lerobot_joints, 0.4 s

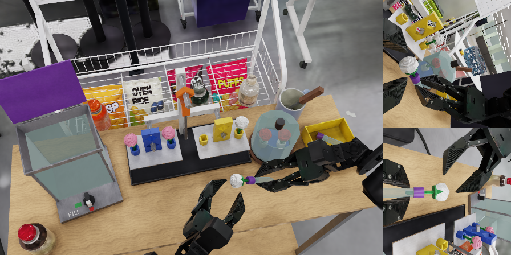R joints -30 -57 41 -94 -28 7 62, 469 -155 165, 9 82 -57, 99 -4 11, 15. L joints -11 31 -48 -133 14 45 7, 446 -74 200, 71 -63 -31, -70 -64 -31, 44. Camera 152 77 1088, 47 -8 -88, -17 -99 0
{"right_j1.pos": -29.9, "right_j2.pos": -57.4, "right_j3.pos": 40.8, "right_j4.pos": -93.8, "right_j5.pos": -27.9, "right_j6.pos": 6.6, "right_j7.pos": 62.1, "right_grip.pos": 16, "left_j1.pos": -11.3, "left_j2.pos": 30.8, "left_j3.pos": -48.1, "left_j4.pos": -132.7, "left_j5.pos": 14.4, "left_j6.pos": 45.2, "left_j7.pos": 7.3, "left_grip.pos": 47}

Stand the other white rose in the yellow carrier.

{"right_j1.pos": -29.9, "right_j2.pos": -57.4, "right_j3.pos": 40.8, "right_j4.pos": -93.8, "right_j5.pos": -27.9, "right_j6.pos": 6.6, "right_j7.pos": 62.1, "right_grip.pos": 0, "left_j1.pos": -13.3, "left_j2.pos": 28.5, "left_j3.pos": -49.1, "left_j4.pos": -128.4, "left_j5.pos": 14.1, "left_j6.pos": 44.0, "left_j7.pos": 6.6, "left_grip.pos": 48}
